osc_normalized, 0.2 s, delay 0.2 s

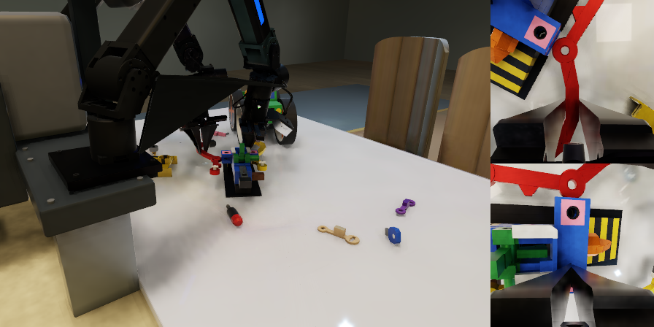R 383 -55 78, -2 26 -96, 49 84 22, 0. L 313 49 59, -5 -25 -97, -100 4 5, 15. Camera -146 -737 383, 56 74 -37, 79 -61 0

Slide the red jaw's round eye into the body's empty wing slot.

[-0.002, 0.000, 0.000, 0.000, 0.000, 0.000, 1.00, -0.007, 0.006, -0.001, 0.000, 0.000, 0.000, 1.00]
